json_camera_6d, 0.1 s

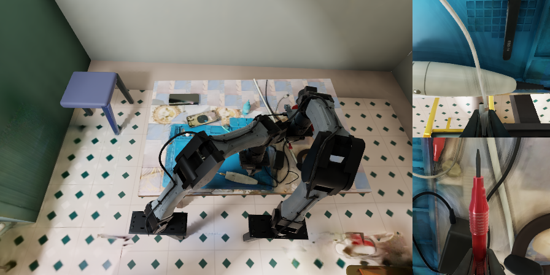R 336 10 864, 1 48 88, 100 -5 2, 10. L 169 131 820, -1 69 72, 100 3 -1, 8. Camera 865, -1 -47 -88
{"right": {"position": [0.336, 0.010, 0.864], "rotation": [-0.059, -0.873, 0.483, 0.998, -0.055, 0.024], "gripper": 0.010}, "left": {"position": [0.169, 0.131, 0.820], "rotation": [0.029, -0.720, 0.693, 0.999, 0.029, -0.012], "gripper": 0.008}}

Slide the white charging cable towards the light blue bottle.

{"right": {"position": [0.336, 0.010, 0.864], "rotation": [-0.060, -0.873, 0.484, 0.998, -0.055, 0.024], "gripper": 0.000}, "left": {"position": [0.168, 0.131, 0.821], "rotation": [0.030, -0.721, 0.692, 0.999, 0.032, -0.010], "gripper": 0.000}}
